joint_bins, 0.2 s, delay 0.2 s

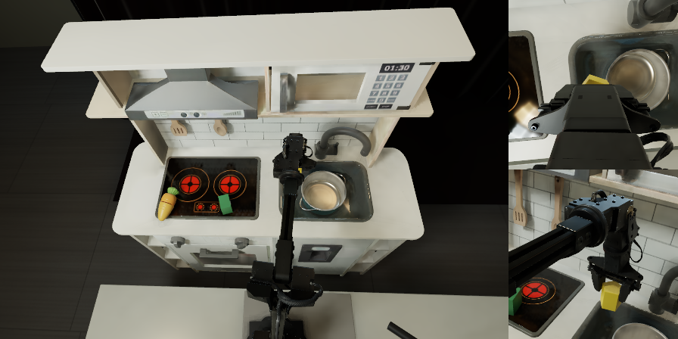R joints -9 12 -13 -2 80 -1, 373 -61 150, 21 -6 -98, -13 -99 3, 38. Camera 0 -1 797, 50 5 -86, -1 -100 -7

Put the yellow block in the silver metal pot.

114 140 130 131 118 118 0
